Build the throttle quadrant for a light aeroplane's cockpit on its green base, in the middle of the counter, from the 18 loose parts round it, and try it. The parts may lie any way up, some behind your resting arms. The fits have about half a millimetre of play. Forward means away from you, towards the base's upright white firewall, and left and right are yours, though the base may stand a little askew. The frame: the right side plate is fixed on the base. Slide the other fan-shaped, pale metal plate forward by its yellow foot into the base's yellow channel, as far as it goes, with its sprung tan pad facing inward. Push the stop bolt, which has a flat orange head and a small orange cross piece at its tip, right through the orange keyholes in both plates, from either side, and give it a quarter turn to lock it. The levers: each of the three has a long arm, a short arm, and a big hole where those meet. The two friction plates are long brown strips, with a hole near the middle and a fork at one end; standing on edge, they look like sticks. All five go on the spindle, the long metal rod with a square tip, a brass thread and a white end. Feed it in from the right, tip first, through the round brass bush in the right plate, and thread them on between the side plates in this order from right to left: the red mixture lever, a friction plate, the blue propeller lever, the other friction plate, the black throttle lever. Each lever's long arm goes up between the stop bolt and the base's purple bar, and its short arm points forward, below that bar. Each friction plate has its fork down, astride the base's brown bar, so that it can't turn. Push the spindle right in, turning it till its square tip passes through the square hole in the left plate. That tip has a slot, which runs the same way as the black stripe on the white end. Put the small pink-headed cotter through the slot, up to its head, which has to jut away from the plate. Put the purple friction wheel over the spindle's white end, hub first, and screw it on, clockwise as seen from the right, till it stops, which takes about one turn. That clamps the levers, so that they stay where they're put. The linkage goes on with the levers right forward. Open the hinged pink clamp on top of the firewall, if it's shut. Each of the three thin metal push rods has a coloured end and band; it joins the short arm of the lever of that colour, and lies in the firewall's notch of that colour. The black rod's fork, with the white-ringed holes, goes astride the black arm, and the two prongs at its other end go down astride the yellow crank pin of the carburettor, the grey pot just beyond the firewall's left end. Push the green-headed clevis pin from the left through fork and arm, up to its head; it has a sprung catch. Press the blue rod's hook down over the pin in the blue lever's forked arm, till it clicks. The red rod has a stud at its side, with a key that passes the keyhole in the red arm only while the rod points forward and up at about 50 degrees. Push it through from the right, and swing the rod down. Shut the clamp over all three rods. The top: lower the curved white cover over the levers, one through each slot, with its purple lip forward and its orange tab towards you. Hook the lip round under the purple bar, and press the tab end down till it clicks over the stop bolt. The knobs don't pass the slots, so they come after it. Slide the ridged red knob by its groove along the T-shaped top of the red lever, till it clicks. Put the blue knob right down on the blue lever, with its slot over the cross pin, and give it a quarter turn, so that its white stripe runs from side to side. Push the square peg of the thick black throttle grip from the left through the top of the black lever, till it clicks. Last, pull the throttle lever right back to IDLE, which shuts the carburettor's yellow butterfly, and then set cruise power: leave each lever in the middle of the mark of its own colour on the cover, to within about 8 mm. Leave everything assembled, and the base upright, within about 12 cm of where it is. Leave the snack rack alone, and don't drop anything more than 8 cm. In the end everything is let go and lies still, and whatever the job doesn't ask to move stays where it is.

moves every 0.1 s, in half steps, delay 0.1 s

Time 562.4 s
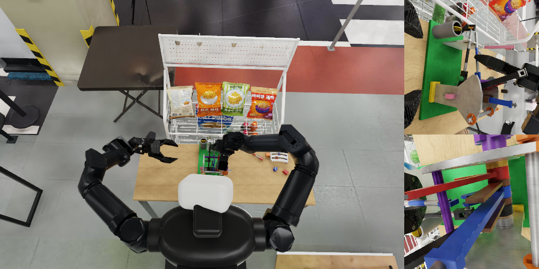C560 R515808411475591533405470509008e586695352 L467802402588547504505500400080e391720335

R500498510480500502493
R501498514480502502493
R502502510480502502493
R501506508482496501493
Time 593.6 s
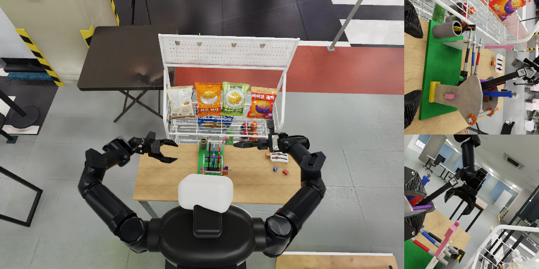C560 R539782406401511498507579561020e605727338 L467802402588547504505500400080e391720335

R502466530533494492500
R502474530535496491500
R501488526535496491500
R500498524535496491500
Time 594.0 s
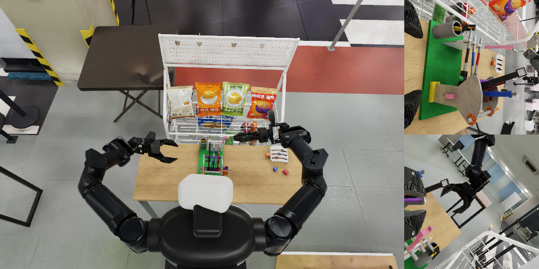C560 R539776412402518497508560580020e605724339 L467802402588547504505500400080e391720335

R500504524533498490500
R500504522533498490500
R502506520533496492500
R502510520533496492500
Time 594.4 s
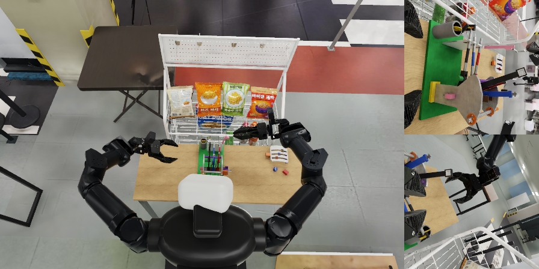C560 R539776417403525500509537592020e604724340 L467802402588547504505500400080e391720335

R501526514533496492500
R501532508531496492500
R502528502517498495500
R502522502511500496500
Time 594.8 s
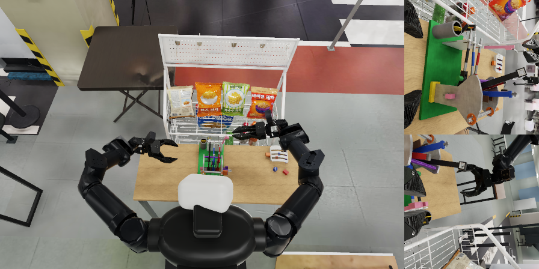C560 R538781419405530503507514599020e603727340 L467802402588547504505500400080e391720335

R502522502511498496500
R502520498509498496500
R504518499509500496500
R504516499508500499500
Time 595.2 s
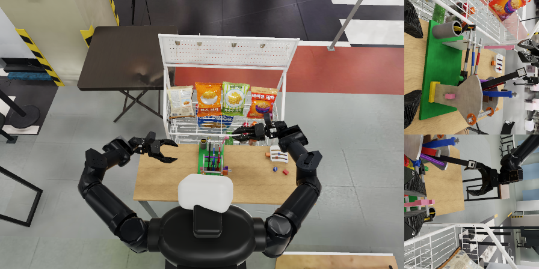C560 R538784419405532504506506600020e601729340 L467802402588547504505500400080e391720335

R504520497508498499500
R502520498508498497500
R502512500
R504504501
